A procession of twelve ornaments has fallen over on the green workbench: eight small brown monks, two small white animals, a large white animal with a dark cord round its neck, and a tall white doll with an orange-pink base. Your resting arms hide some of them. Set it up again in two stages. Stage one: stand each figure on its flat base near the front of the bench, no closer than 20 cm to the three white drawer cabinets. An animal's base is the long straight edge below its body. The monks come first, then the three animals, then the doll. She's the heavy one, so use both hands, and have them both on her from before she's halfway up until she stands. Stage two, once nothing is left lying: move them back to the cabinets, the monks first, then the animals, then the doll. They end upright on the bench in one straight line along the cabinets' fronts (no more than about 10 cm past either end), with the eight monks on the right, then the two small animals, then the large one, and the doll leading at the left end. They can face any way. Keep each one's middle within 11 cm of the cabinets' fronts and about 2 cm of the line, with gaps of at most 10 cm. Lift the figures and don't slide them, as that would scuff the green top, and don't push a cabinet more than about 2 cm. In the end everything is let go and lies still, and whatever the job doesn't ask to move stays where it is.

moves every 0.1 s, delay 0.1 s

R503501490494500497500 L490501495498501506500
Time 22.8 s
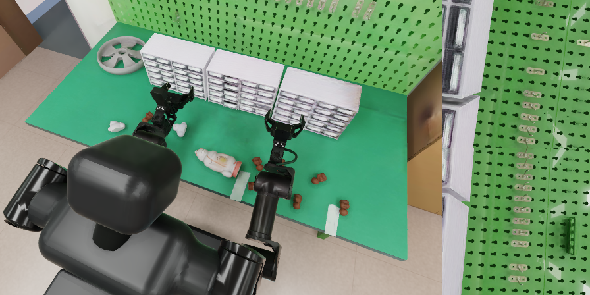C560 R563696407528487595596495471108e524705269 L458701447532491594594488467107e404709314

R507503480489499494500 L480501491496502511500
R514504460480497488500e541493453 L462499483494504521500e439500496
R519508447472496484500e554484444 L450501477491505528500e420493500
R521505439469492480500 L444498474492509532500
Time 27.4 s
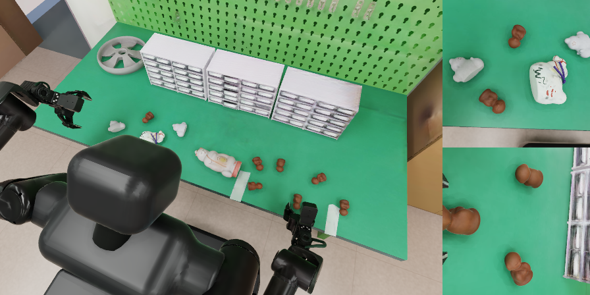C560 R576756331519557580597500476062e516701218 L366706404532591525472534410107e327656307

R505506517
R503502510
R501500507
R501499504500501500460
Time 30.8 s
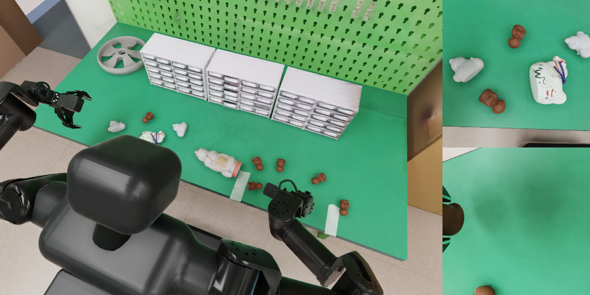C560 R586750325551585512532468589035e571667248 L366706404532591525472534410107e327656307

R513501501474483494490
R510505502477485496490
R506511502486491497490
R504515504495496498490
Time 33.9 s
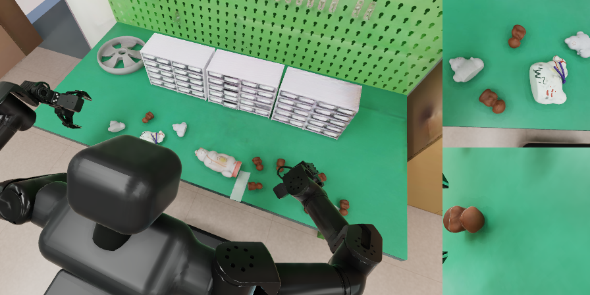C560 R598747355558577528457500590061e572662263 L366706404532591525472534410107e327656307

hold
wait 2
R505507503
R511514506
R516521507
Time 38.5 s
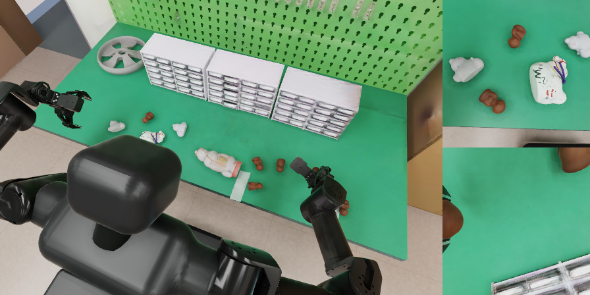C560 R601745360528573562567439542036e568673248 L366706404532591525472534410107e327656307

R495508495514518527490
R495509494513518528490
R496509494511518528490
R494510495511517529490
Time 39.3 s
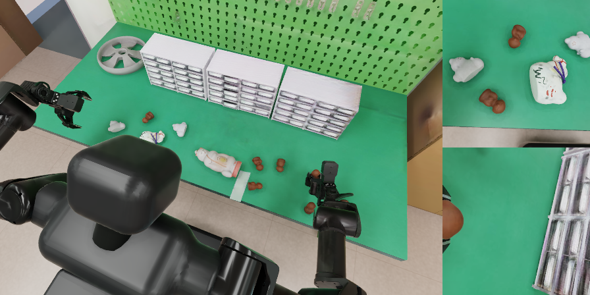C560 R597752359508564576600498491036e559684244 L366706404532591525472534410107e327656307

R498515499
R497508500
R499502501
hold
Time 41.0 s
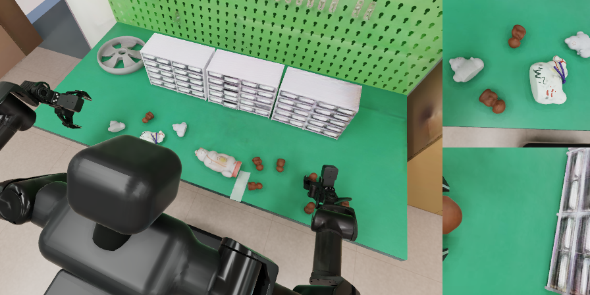C560 R597756359507564576600500491055e558685244 L366706404532591525472534410107e327656307

R499493495
R498487490
R495477485499501499500
R489471483
R473470494498503499506
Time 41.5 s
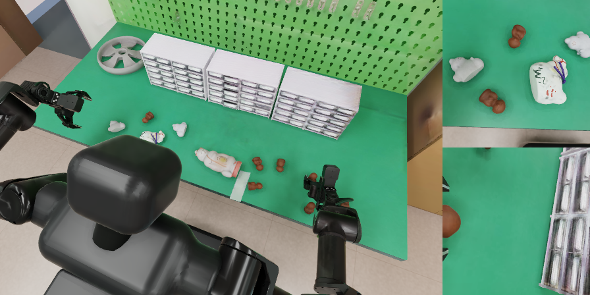C560 R594746355507564577599501490055e559683239 L366706404532591525472534410107e327656307

R461474504497505499506
R446484515499504501505
R444494518500505501500
R445511519499505502500
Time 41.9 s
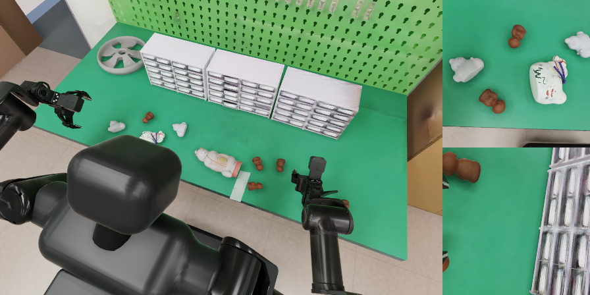C560 R577740359516566573598499480061e556685237 L366706404532591525472534410107e327656307

R450521521499505501500
R467521518500503501500
R481517515
R497508507
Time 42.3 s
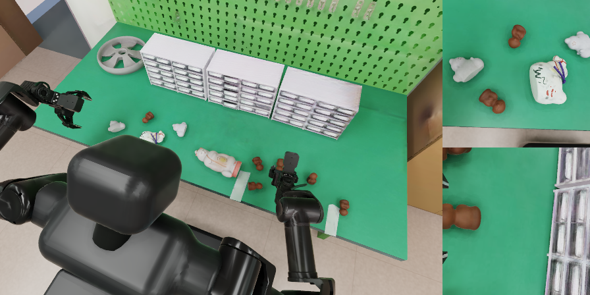C560 R563748365519567572597499476061e549693242 L366706404532591525472534410107e327656307

R498502503
hold
hold
hold
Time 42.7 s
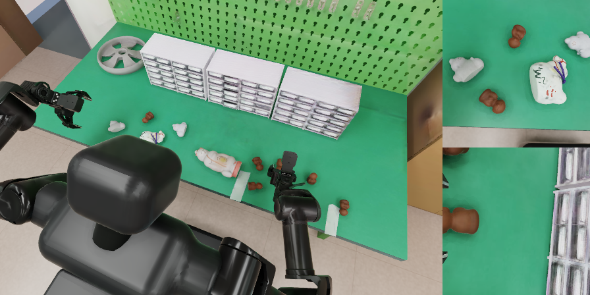C560 R562748366518567572597500476061e548695245 L366706404532591525472534410107e327656307

hold
R502507506500502500500
R504513513
R504518520500502501500
R506520524
R504515519
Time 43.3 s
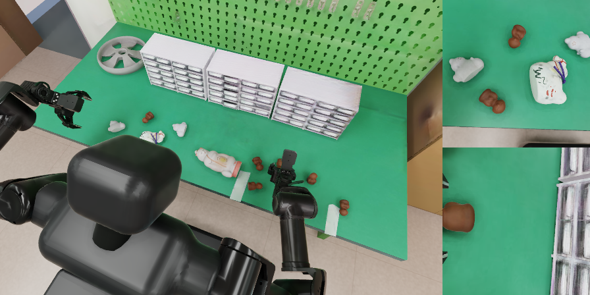C560 R565756373520567571596500473061e546696250 L366706404532591525472534410107e327656307

R502508513
R501503508
R500502504
R500501502500500500460
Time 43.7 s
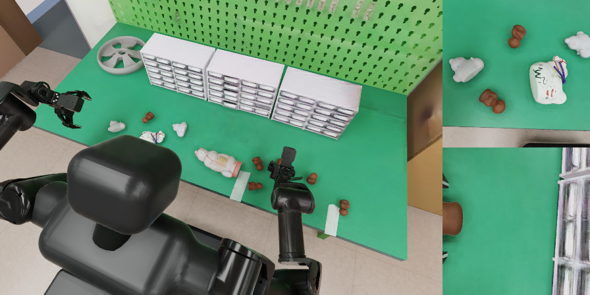C560 R565758376520567572596500473061e545697255 L366706404532591525472534410107e327656307

R500501501500500500460
R500500500500500500460
R500500500500500500466
R500500500500500500466
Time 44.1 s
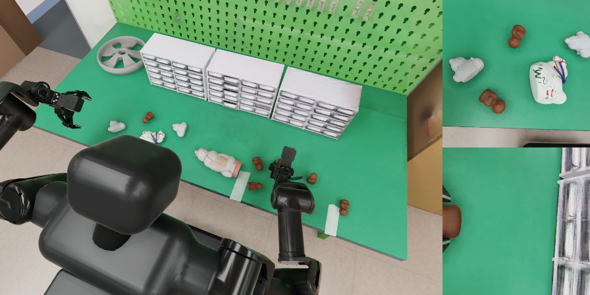C560 R566758376520567572596500473035e545697256 L366706404532591525472534410107e327656307

R500500500500500500466
R500493500
R500486500
R501481500
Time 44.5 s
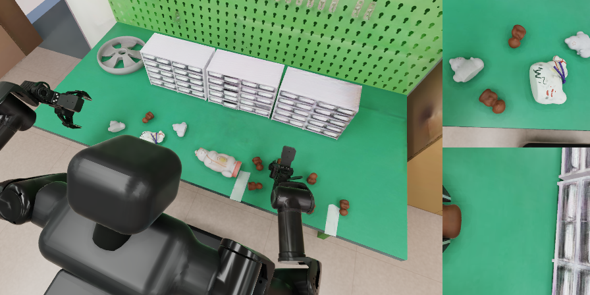C560 R565756377520567572596501473035e545697255 L366706404532591525472534410107e327656307

R502482500
R502489499
R502496499
hold
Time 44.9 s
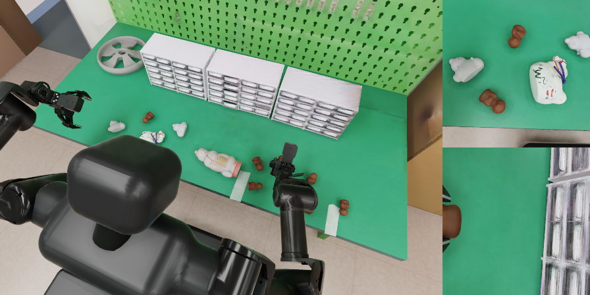C560 R565751377520567572596500473035e547696255 L366706404532591525472534410107e327656307

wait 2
R502499498498495494490
R502498498496490489490
R502494498494483482490
R504491498492478476490
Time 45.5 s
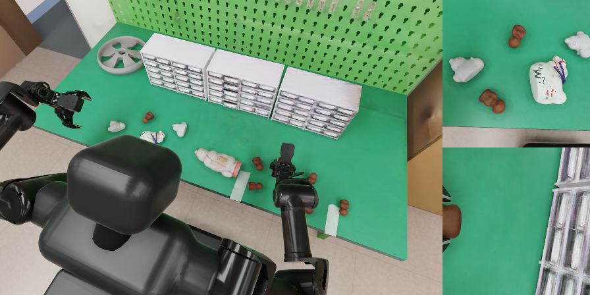C560 R565751375520568571598484487035e551692255 L366706404532591525472534410107e327656307

R505491498491476473490
R506491498492475473490
R505492498492475474490
R506493497491475474490
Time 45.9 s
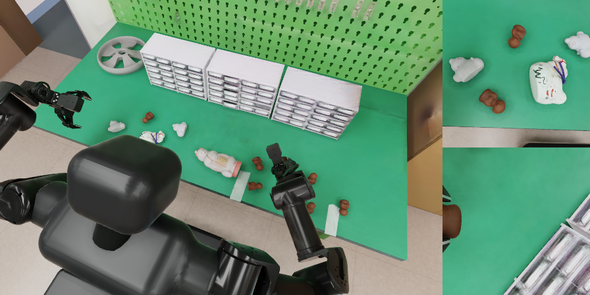C560 R567749373521569569583450525035e561682256 L366706404532591525472534410107e327656307

R505493498491475474490
R505493499492475474490
R505494499491475475490
R505495498491475475490
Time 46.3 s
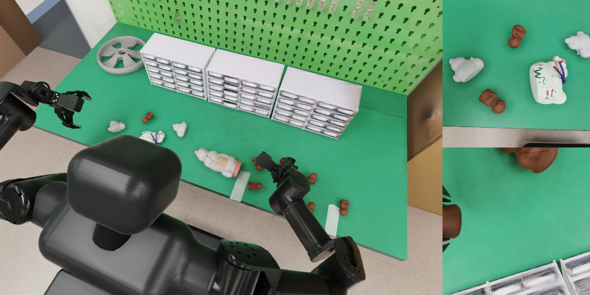C560 R568748372522571567544431558035e567673258 L366706404532591525472534410107e327656307

R506495498492474475490
R506497497491474475490
R508498497491475475490
R507498498491475475490
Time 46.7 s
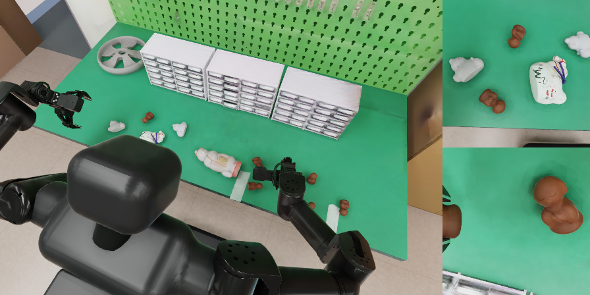C560 R569747371522571567491433574035e571666259 L366706404532591525472534410107e327656307

R507499497491475475490
R507499497491476476490
R508500497490476476490
R507500497490475476490
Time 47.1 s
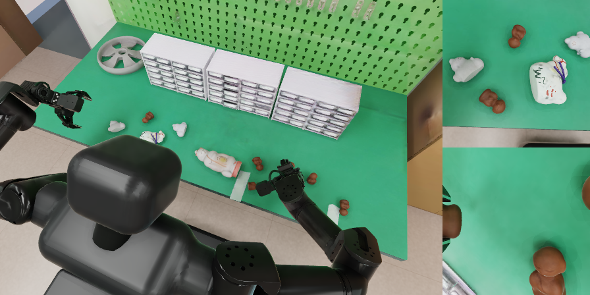C560 R570748369522573565443456569035e573661261 L366706404532591525472534410107e327656307

R508500498491474477490
R508501498491474477490
R508504499492477479490
R505508500493480481490
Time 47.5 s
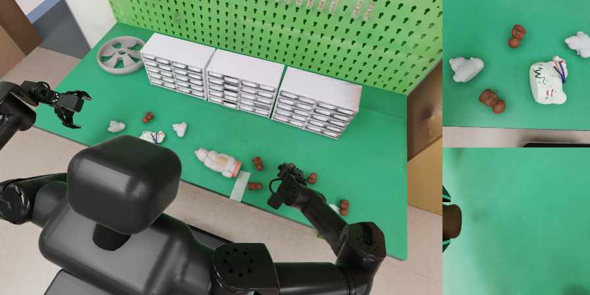C560 R573750367523574564411489545035e574658263 L366706404532591525472534410107e327656307

R502513501496488489490
R500516501498496496490
R500513500
R498510499
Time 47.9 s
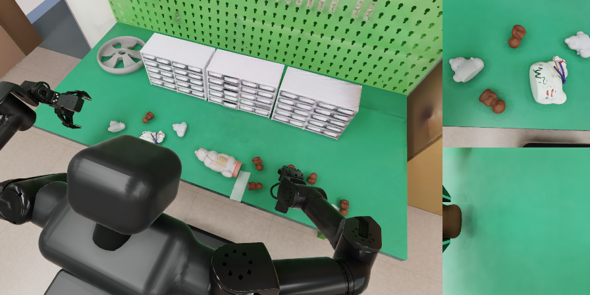C560 R573755367524574563406500535035e573658266 L366706404532591525472534410107e327656307

R499505500
R499502500
R499502499
R499502499
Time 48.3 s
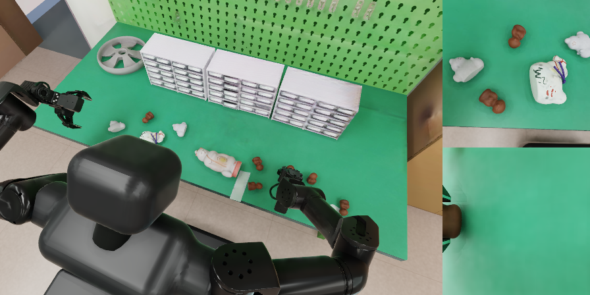C560 R574756368524574563406500535035e573659267 L366706404532591525472534410107e327656307

R499502499
R499502499
R499502499
R499502499
R499502499
R499502499
R499502498
R500502498
R500502498
R499502498500499500521
R499501498500500500521
R500501499499500500518
R502497503500500500506
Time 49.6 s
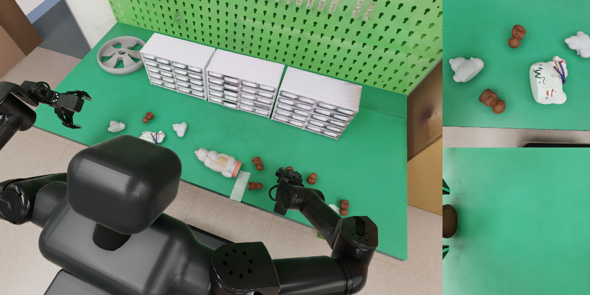C560 R573757366523575562406500535054e572659267 L366706404532591525472534410107e327656307

R502495504
R501496503
R500498502
hold
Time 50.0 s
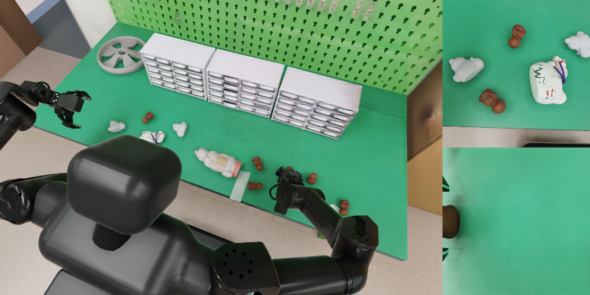C560 R573756367523574563406500535055e573659266 L366706404532591525472534410107e327656307

R499491496
R497484491
R494476486499502506500
R490473483498505513500
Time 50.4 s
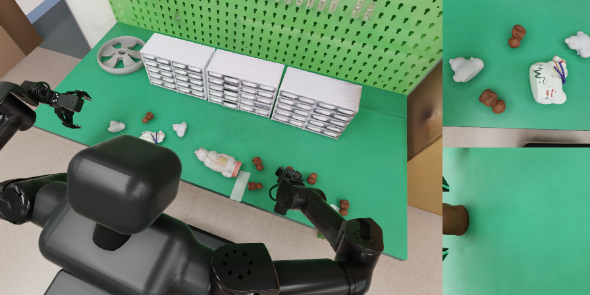C560 R571752363521576561407497536055e574656263 L366706404532591525472534410107e327656307

R487476488495509522506
R484485490492512530506
R485487494490515531505
R487491493488516530500
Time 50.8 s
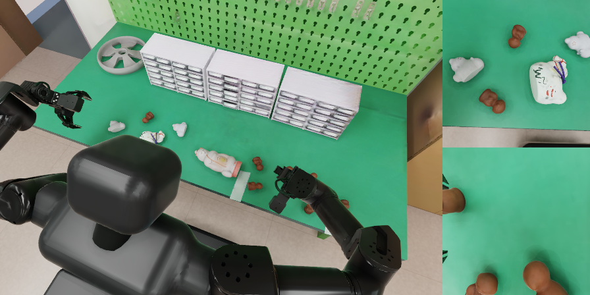C560 R563745358497587550422467553061e576652260 L366706404532591525472534410107e327656307

R485493495486516528500
R484496494483516527500
R482498495481516527500
R482500494479516525500
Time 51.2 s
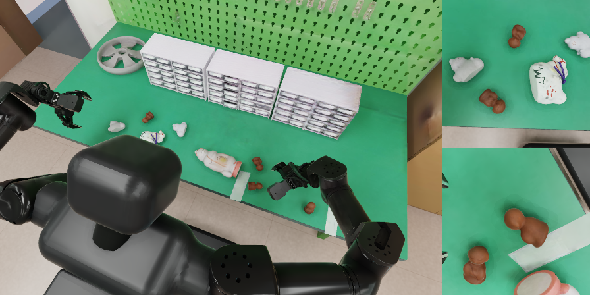C560 R555742355469590532456457579061e575653265 L366706404532591525472534410107e327656307

R481504492476516523500
R480507491474515522500
R478510491473514520500
R478513491473513518500
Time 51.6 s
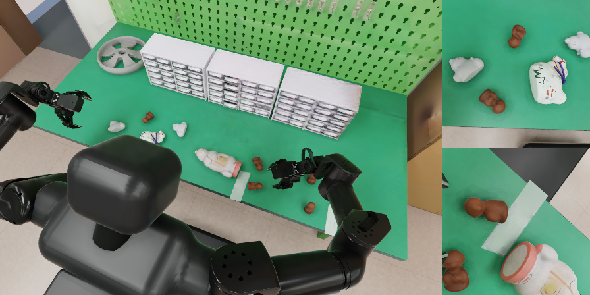C560 R548742351445583509488482598061e571659273 L366706404532591525472534410107e327656307

R481515493482508512500
R485516496490504506500
R491509497495502502500
R496504499
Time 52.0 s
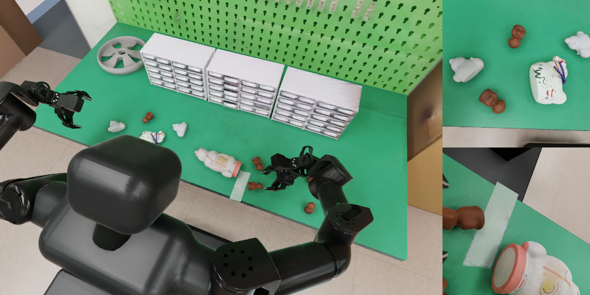C560 R542747350436577499498499600061e567664278 L366706404532591525472534410107e327656307

R499501499
hold
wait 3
R494508498
R487515498499499500500
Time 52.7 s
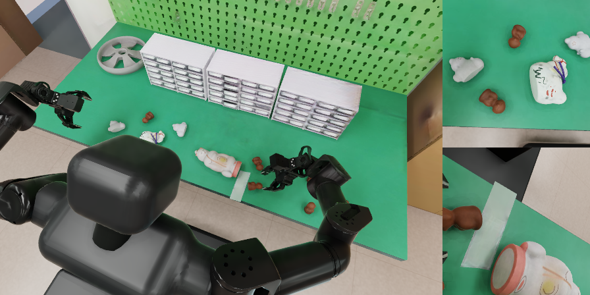C560 R541748350436577500499499600061e566665279 L366706404532591525472534410107e327656307

R479522497
R476526498
R481521497
R487514498
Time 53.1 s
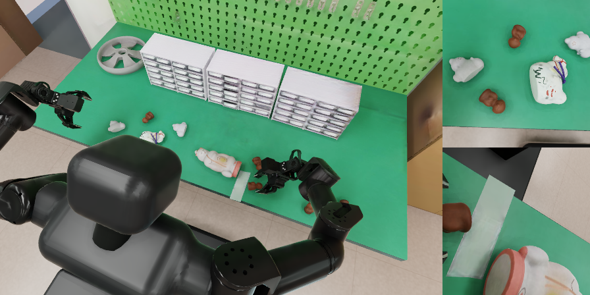C560 R533756349436577498497500600061e564668280 L366706404532591525472534410107e327656307

R494507500
R496504499
R498502499500500501460
R499502499500500501460
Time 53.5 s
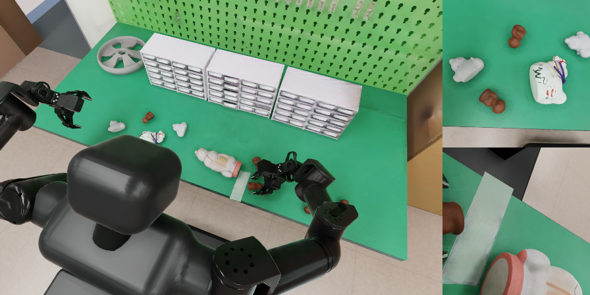C560 R532758349436577498497500600050e563669281 L366706404532591525472534410107e327656307

R499501500500500500460
R498500500500500500468
R498500500500500500468
R500500500500500500468
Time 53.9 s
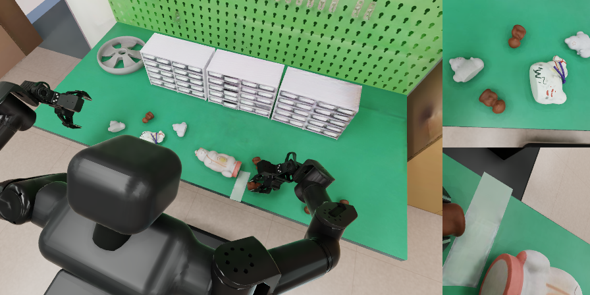C560 R532758349436576498497500600033e563669281 L366706404532591525472534410107e327656307

R500493500
R500486500
R501481501
R501480502
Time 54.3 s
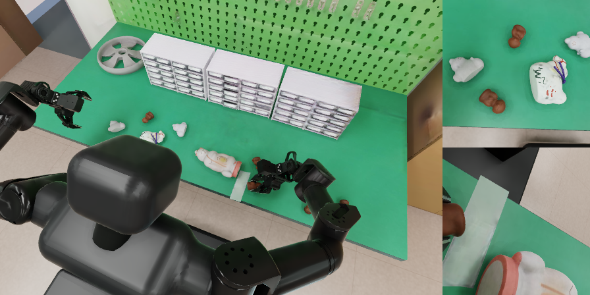C560 R531755348436576498497501600033e565668279 L366706404532591525472534410107e327656307

R501487502
R501494502
hold
hold
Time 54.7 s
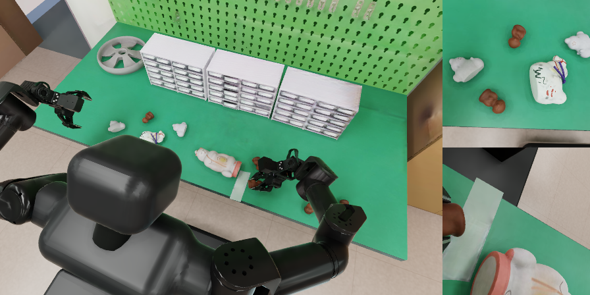C560 R532751349436576498497500600033e568664277 L366706404532591525472534410107e327656307

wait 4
R507498500503499494490
R514496499506499487490
R525491498510497478490
R533489497513496471490
R535488498513495469490
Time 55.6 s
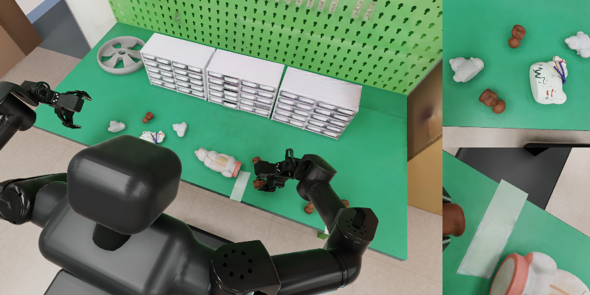C560 R542750349462592508492488599033e572658270 L366706404532591525472534410107e327656307

R534490496512494469490
R532492496510494468490
R531495495508494468490
R530498495507494468490
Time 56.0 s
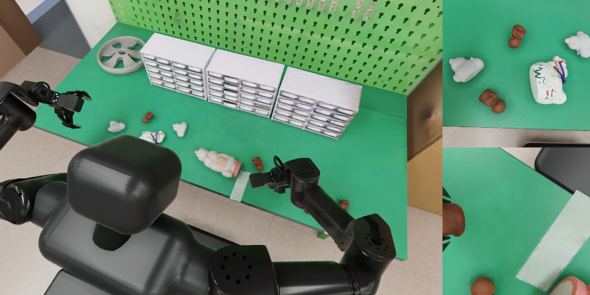C560 R558747348509597522476481595033e575653264 L366706404532591525472534410107e327656307

R530501494505495468490
R529505493503495467490
R527509493502495467490
R523515493500496471490
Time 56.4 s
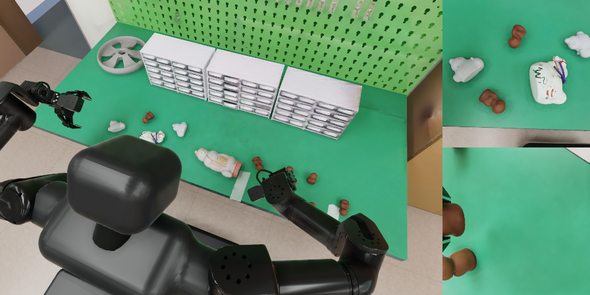C560 R573745347554578531462490592033e574656266 L366706404532591525472534410107e327656307

R520520494499498475490
R509523496499498486490
R500524497499498496490
R499516499
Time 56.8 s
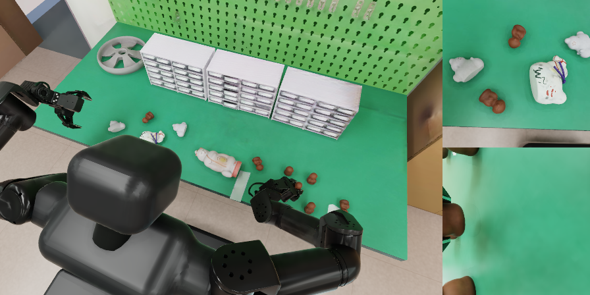C560 R579752346569564532459499591033e570663271 L366706404532591525472534410107e327656307

R499510499
R498505499
R498503499
R499502500
